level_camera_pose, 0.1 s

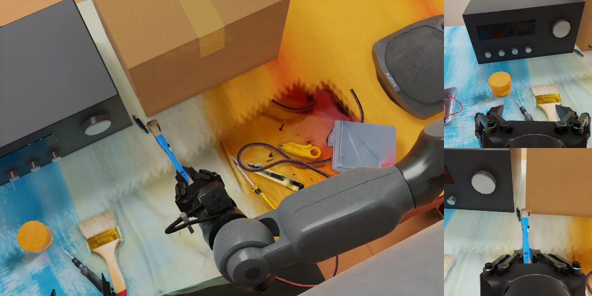R -79 1042 263, -39 72 58, 84 1 55, 14. L -258 1021 49, -26 61 75, 95 2 31, 89. Camera 1120, 0 96 29, 100 0 0
R480761316461572558584501555014 L436755262474561575595502531089

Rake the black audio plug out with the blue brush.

R490765312457568560581500558000
